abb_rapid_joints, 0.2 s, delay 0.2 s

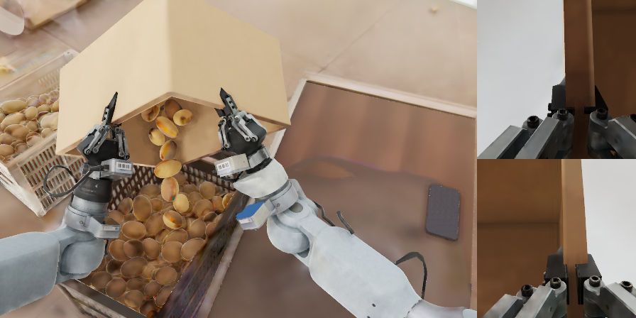R joints -12 62 -34 73 -26 16 52, 661 -22 441, 51 44 74, -35 -68 65, 6. L joints -19 -52 92 -73 -13 -21 -83, 686 151 408, 63 -32 71, 33 -72 -61, 5. Camera 68 -26 926, 66 -4 -75, -6 -100 0
T_ROB_R: MoveAbsJ [-12.3,62.3,-33.6,72.9,-26.2,15.8,51.9], vmax, fine, tool0;
T_ROB_R: g_MoveTo 6.2;
T_ROB_L: MoveAbsJ [-19.0,-52.4,92.0,-73.1,-13.4,-20.7,-83.2], vmax, fine, tool0;
T_ROB_L: g_MoveTo 5.0;

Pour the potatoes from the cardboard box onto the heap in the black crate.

T_ROB_R: MoveAbsJ [-15.5,63.1,-35.3,72.8,-34.4,12.7,61.7], vmax, fine, tool0;
T_ROB_R: g_MoveTo 0.0;
T_ROB_L: MoveAbsJ [-8.5,-52.4,81.0,-66.5,1.4,-23.2,-87.5], vmax, fine, tool0;
T_ROB_L: g_MoveTo 0.0;
